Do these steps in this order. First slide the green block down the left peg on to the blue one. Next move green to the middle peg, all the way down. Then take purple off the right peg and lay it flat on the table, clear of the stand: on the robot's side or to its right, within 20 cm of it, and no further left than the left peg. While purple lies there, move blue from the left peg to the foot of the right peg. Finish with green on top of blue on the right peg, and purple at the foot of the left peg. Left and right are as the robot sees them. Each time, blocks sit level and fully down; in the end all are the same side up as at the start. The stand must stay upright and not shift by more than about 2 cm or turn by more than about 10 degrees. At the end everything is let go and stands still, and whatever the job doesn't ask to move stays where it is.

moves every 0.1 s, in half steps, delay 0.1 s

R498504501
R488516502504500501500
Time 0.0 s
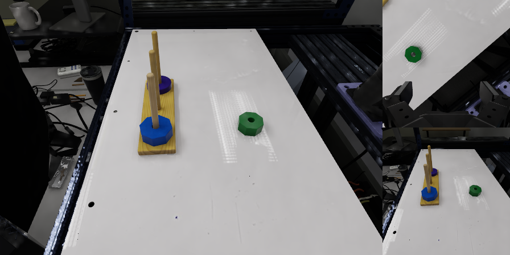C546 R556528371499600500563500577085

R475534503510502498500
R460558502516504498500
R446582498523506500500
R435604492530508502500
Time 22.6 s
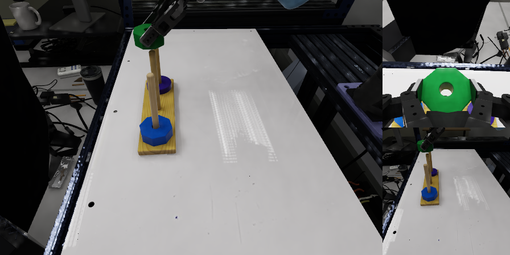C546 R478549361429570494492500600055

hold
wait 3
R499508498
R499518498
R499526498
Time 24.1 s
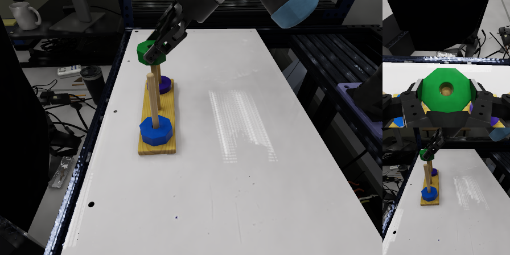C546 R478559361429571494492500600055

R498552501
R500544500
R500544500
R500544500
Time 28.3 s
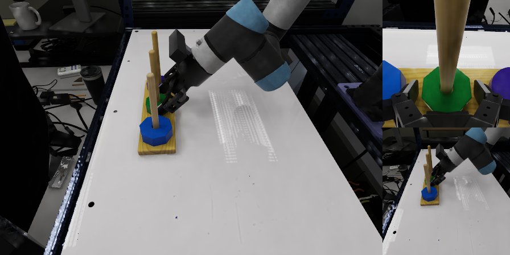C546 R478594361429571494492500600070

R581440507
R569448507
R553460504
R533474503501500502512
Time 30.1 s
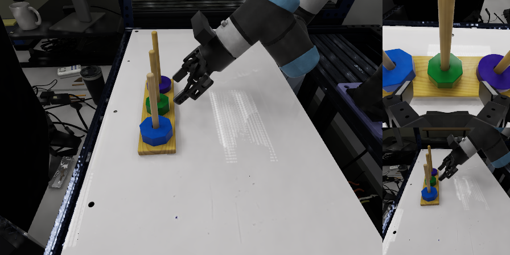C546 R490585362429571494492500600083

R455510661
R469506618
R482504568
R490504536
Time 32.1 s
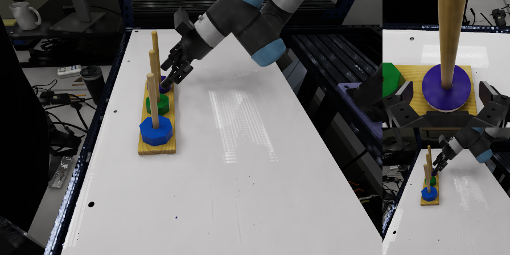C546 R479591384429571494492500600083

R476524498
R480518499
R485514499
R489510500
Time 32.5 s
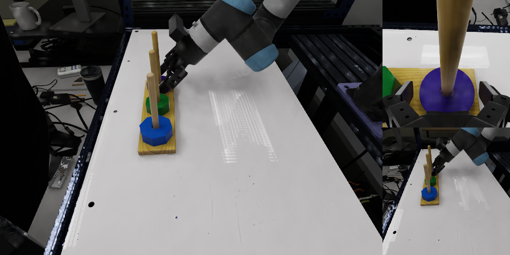C546 R476595384429571494492500600083

R493506498
R496502499
R497500499500502500460
R498500501500502500460
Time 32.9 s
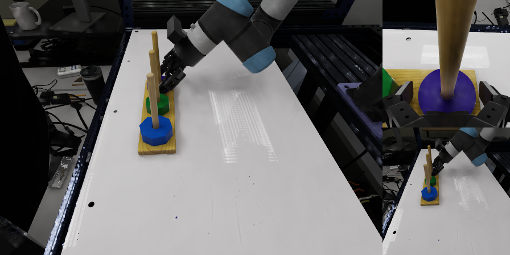C546 R475596384429571494492500600083

R500500500500500500460
hold
R500500500500500500460
R500500500500500500460
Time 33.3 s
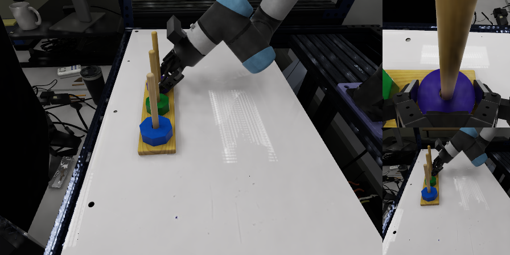C546 R474595384429571495492500600068

R500500500500500500460
R500500500500500500460
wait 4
R502488499
R503476501
R503446501
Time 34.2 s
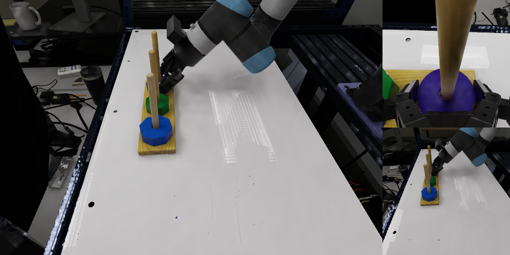C546 R474595384429571495492500600068

R503418501
R504390501
R505370502
R505356502
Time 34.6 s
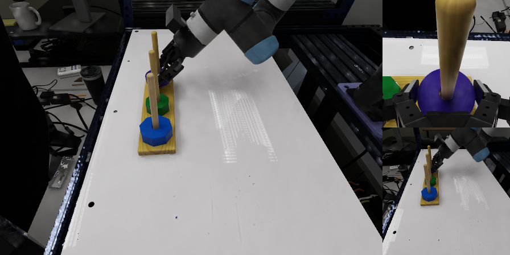C546 R475587384430571494492500600068

R505348502
R505344502
R503344503
R503356503
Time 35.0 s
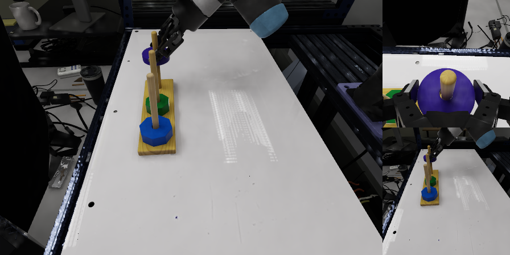C546 R475570384430571494492500600068

R503368503
R527382505
R551394505
R586398509
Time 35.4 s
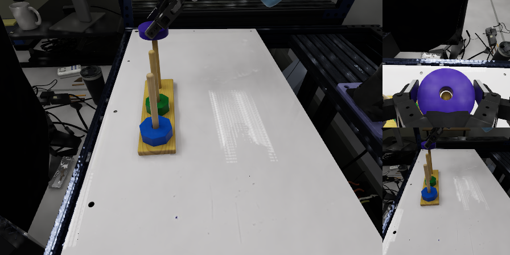C546 R475556384430571494492500600068

R615400511
R599426509
R574450505
R546472502
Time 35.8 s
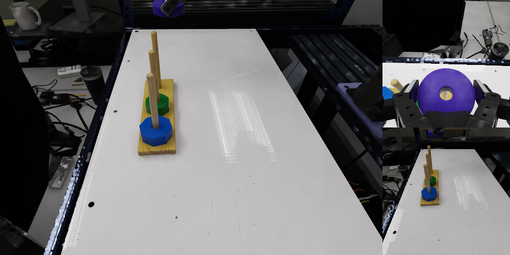C546 R486543385429571495492500600068

R525488499
R513494500
R506498500
hold
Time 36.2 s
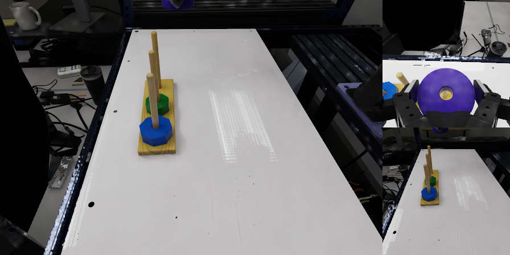C546 R491540385429571495492500600068

hold
R498504501
R496504501
R496502501
R498502501
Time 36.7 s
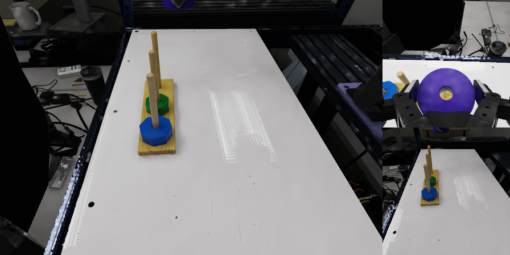C546 R491540385429571495492500600068

hold
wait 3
R497506499
R495526493
R493556488
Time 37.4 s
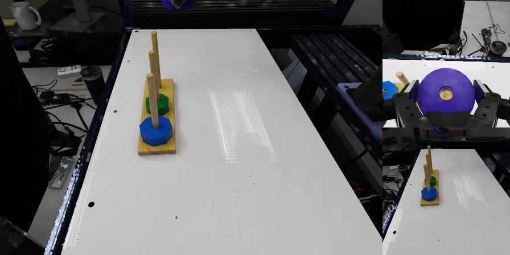C546 R491541385429571495492500600068

R494592477
R498626465
R504656454
R517676443
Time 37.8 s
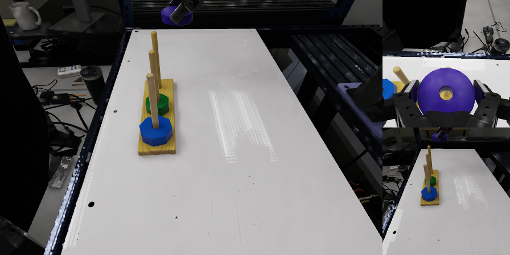C546 R490550383429570495492500600068

R531686433
R547686425
R561678422
R571662421
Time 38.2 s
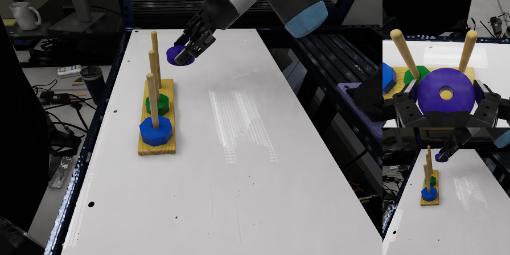C546 R492569377429570495492500600068

R577642425
R577618431
R569594443
R554566457
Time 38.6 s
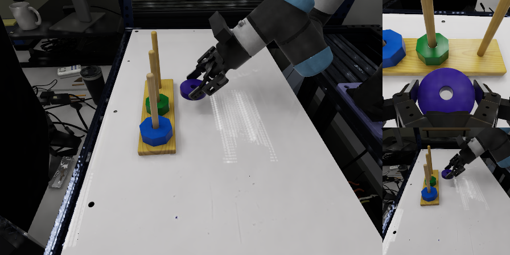C546 R501589367429570495492500600068

R537542472
R524524483
R514512491
R509506495
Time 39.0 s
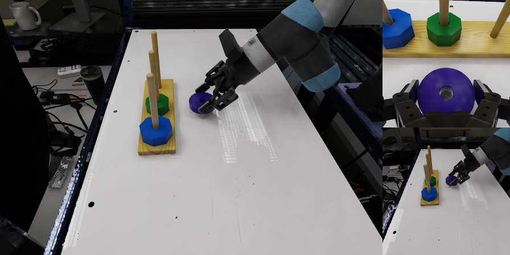C546 R506595363429570495492500600068

R505504496
R504504499
R504502499
hold
hold
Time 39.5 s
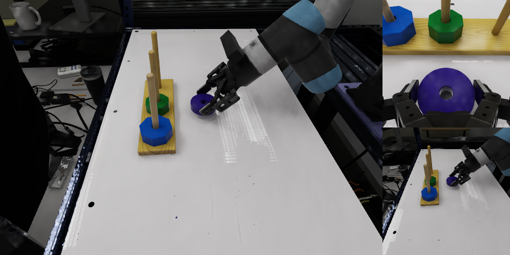C546 R506596363429571495492500600068

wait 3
R498506501
R500514500
R500520500
R500524500
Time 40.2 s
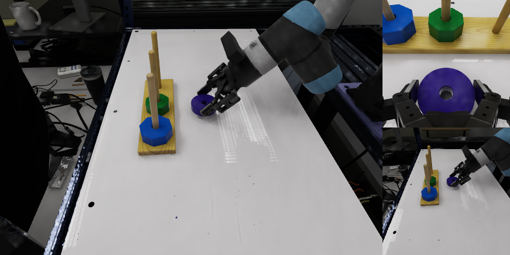C546 R507597363429571495492500600068

R498520501
R498518501
R498512501500498500515
R498506501500498500515
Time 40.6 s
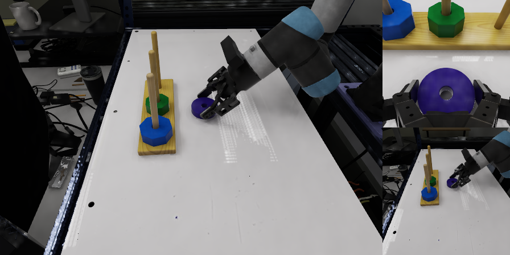C546 R507599363430571495492500600068

R498504501500498500515
R496502501500500500515
R496500501500500500515
R496500501
